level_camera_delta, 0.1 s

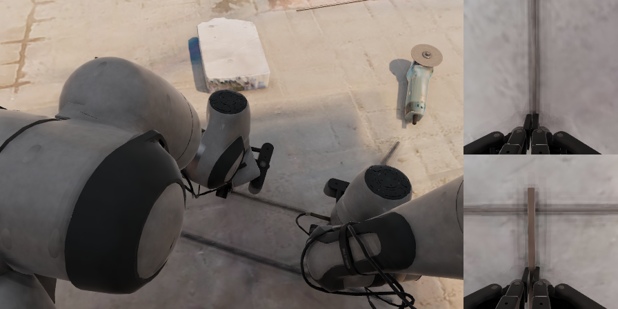R 235 829 245, -1 100 0, 95 1 -31, 8. L -8 832 407, 0 100 -1, -30 -1 -95, 5. Camera 848, 0 85 52, 100 0 0

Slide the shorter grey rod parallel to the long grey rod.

R500500501500500499492 L501499498500501500495
